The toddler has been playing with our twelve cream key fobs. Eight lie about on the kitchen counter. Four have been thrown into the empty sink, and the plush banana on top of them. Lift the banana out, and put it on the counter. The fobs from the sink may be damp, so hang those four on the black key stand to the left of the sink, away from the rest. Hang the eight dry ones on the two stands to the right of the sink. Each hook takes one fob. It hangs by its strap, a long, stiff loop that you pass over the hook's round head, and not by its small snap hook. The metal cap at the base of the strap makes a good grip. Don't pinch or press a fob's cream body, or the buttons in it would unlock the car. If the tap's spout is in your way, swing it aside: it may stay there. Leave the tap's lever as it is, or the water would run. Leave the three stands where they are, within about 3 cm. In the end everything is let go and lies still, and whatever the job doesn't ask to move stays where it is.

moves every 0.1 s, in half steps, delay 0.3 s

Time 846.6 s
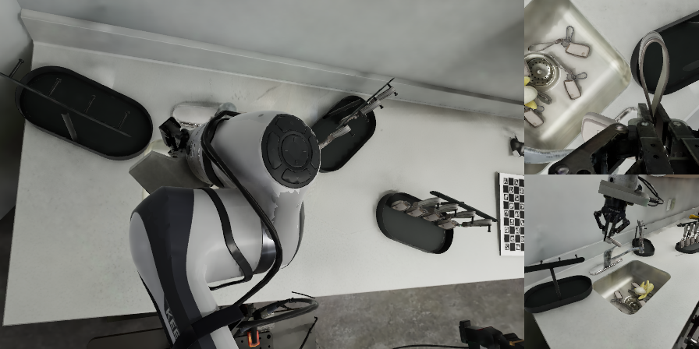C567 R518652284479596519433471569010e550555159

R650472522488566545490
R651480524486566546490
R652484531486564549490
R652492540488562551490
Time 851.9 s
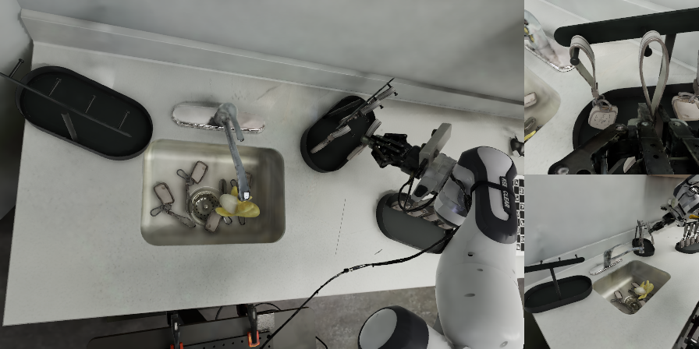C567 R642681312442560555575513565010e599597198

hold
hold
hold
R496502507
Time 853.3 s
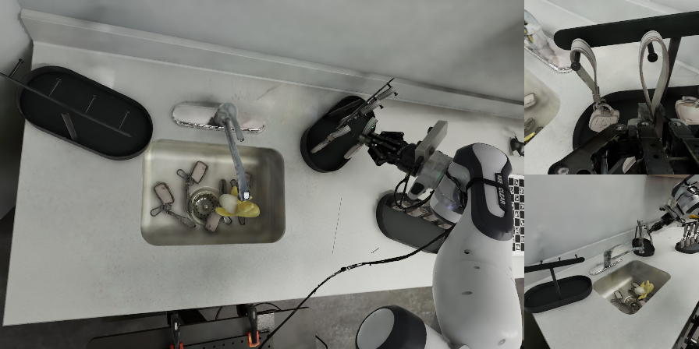C567 R639681314443561555575513565010e598597199

R500504508
R500504508
R501506507
R498506510
R494506514
R493506515
R493504518
R495502515
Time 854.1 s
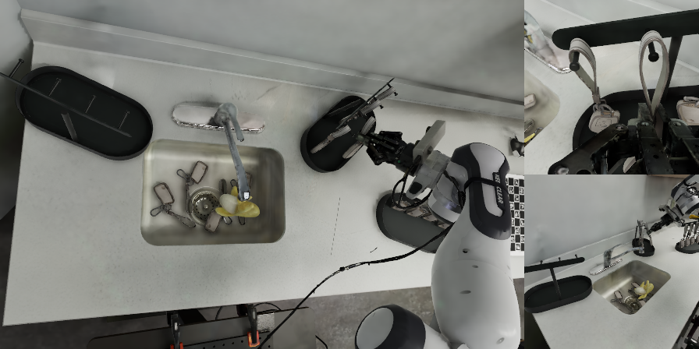C567 R639682314442561555575513564010e598597199

R498500513
R503498511
R504496510
R504496510
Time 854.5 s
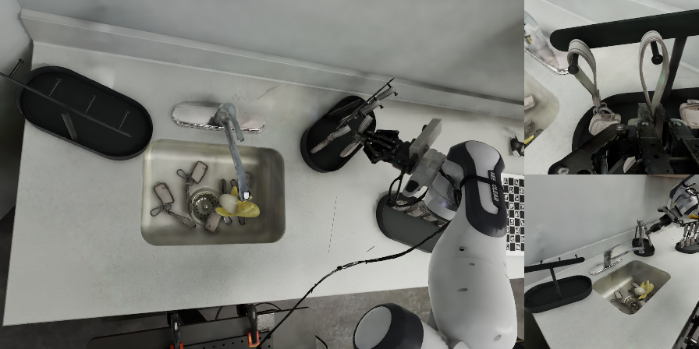C567 R637683315442561554575514564010e598598199

R504496510
R503496509
R501498507
hold
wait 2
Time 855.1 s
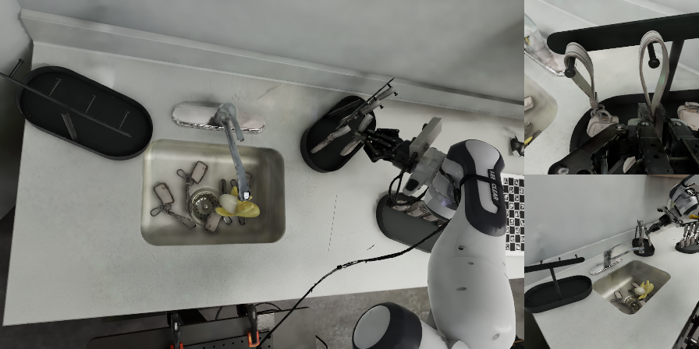C567 R638683316443561555575513564010e598598200

hold
hold
hold
R497502500
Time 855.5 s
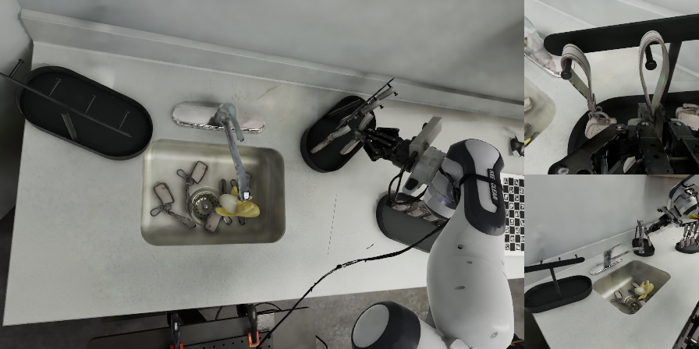C567 R638683317443560555575513564010e598599200

R493504504
R487508510
R486510514
R486512517
R488512517
R496510513501502499521
R500506508501502499521
R504504504501502499521
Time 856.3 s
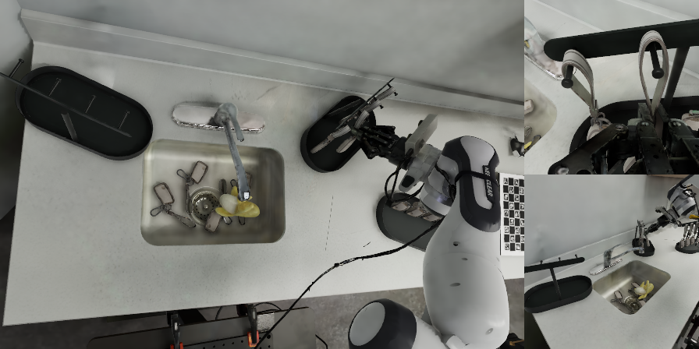C567 R635684319442560555575514565010e597600201

R504502501501502499512
R516498490
R526494478
R538478441504494490500
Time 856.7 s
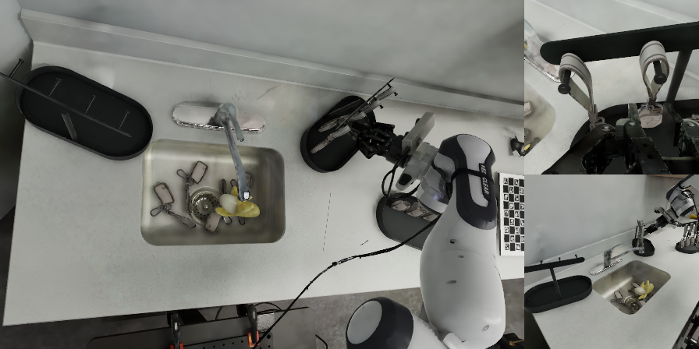C567 R634685320442560555575514565030e597600201

R544462410510486482500
R499446376519464462500
R448436348525446448500
R386436338530428433500
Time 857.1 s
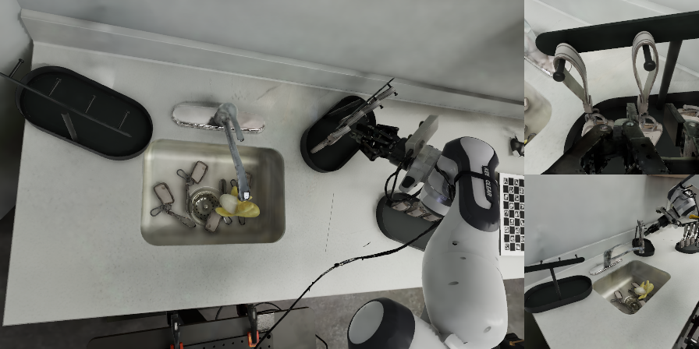C567 R639685318444561556576511564031e597599200

R346440337533416421500
R323452345534406414469
R315460348534398412469
R320468354531392414472
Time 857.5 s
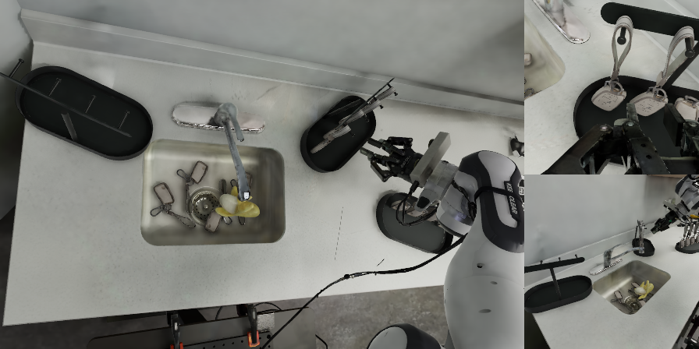C567 R638677304448567552558483580031e592585193

R327474358530388416482
R335478367525382420491
R341480375523378423500
R346480387520374425500
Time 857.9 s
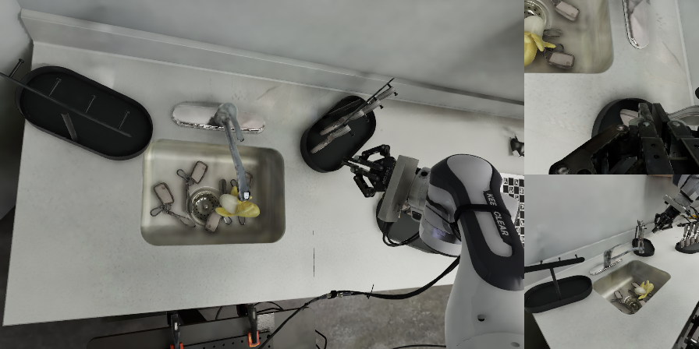C567 R616670290457580542502455589004e576566179

R349480395517372428500
R349482407512370435500
R349484415510368438500
R346486429505364442500
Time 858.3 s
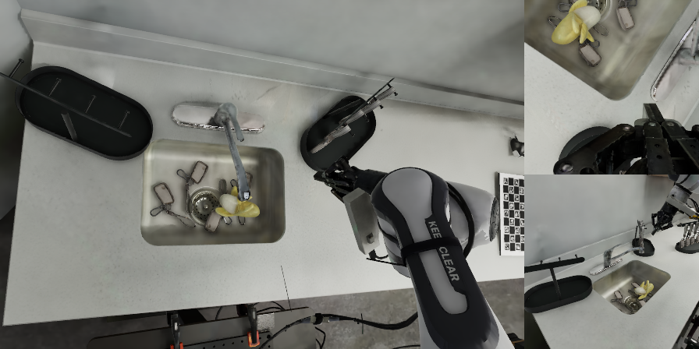C567 R593666279468590529438457565000e564557164

R343490441501362446500
R340502458495366452500
R339512469489368457500
R371540491485386464500
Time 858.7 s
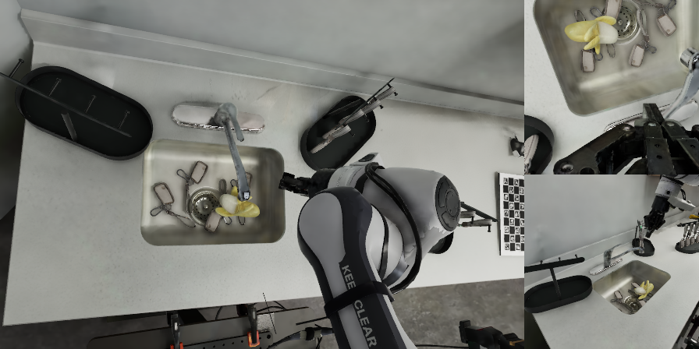C567 R568661273481597517403479511000e557554154

R404562512484402471500
R463576522485428479500
R508580520486448486500
R545558509489466488500
